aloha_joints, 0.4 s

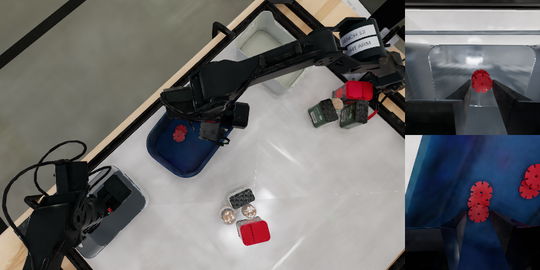R joints -33 133 106 -61 -5 -70, 237 -72 19, -6 8 -100, 80 61 0, 36. L joints 55 105 66 -51 -1 -36, 257 278 33, 1 0 -100, 1 -100 0, 31. Camera 140 48 755, 11 -10 -99, -70 -72 -1
[0.952, 1.824, 1.151, -0.899, -0.020, -0.621, 0.38, -0.574, 2.326, 1.850, -1.070, -0.084, -1.230, 0.46]

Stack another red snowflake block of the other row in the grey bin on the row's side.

[0.953, 1.837, 1.134, -0.869, -0.020, -0.621, 0.36, -0.573, 2.335, 1.853, -1.071, -0.080, -1.230, 0.26]
